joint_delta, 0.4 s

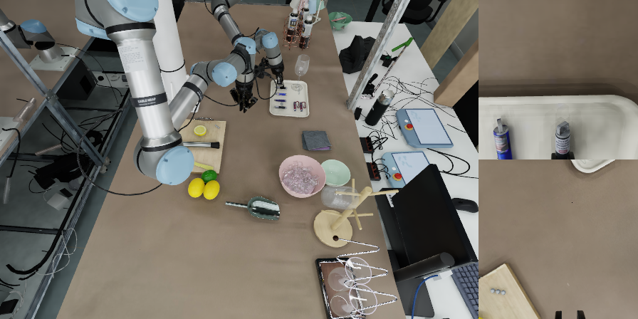R joints 41 -74 125 -103 118 0, 385 -294 202, 0 -1 -100, 85 -52 0, 18. L joints -35 -137 -69 -114 -95 116, 601 97 24, 34 -1 -94, 5 100 0, 12. Camera 417 -1132 1011, -3 57 -82, 100 6 0

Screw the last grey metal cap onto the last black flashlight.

R500500500500500500499 L503501501496501502513
